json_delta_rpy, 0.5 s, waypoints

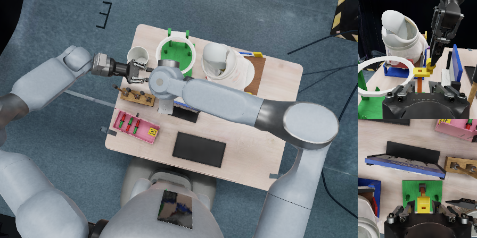R 439 105 195, 18 2 -98, -14 99 -1, 33. L 455 171 170, 14 -90 -41, -99 -15 0, 28. Camera 273 36 1138, 4 1 -100, 26 -97 0

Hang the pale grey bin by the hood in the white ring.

{"right": {"position": {"x": -9.5, "y": -16.1, "z": 34.0}, "rotation": {"roll": 7.6, "pitch": 5.5, "yaw": -11.3}, "grip": 0.33}, "left": {"position": {"x": 0.8, "y": 0.9, "z": -0.6}, "rotation": {"roll": -0.1, "pitch": 0.4, "yaw": 0.0}, "grip": 0.28}}
